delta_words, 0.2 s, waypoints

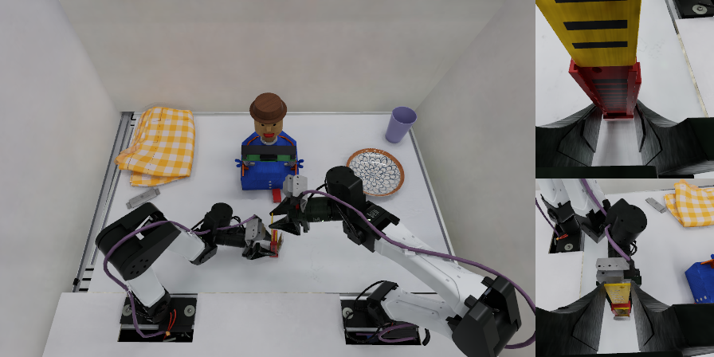R 1 698 317, -97 24 5, 6 1 100, 30. L -2 888 316, 97 26 -5, -6 1 -100, 40. Camera 935, -2 85 53, 100 2 0

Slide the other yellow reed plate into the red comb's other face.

R left 1 up 2 away 1 tipaway 0 close 30 L right 0 close 10
